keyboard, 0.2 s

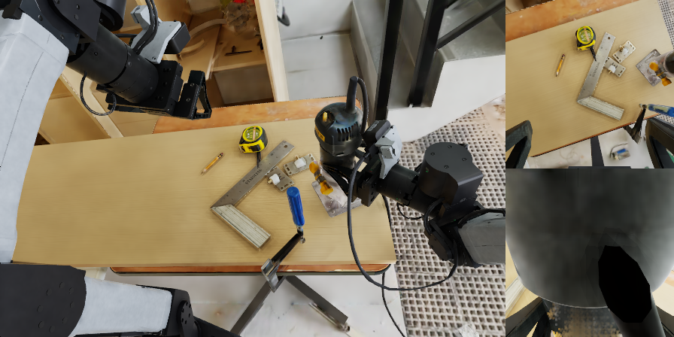R 71 485 388, -74 5 67, 67 2 74, 63. L -179 312 386, 18 90 41, 93 -3 -36, 98. Camera 617, -15 77 62, 98 19 0

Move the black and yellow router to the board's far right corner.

R> r1 x41
